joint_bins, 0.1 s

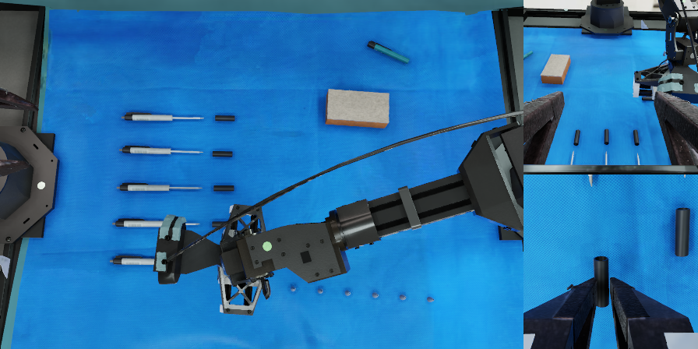R joints 15 37 -18 -5 62 21, -129 56 34, 2 16 -99, 100 -8 1, 8. L joints 1 -89 68 -3 25 1, -5 286 289, -2 -100 -6, -100 1 4, 63. Camera -167 20 769, 24 -1 -97, 0 -100 1

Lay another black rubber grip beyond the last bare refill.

128 132 125 129 127 124 0 128 128 128 128 128 128 255
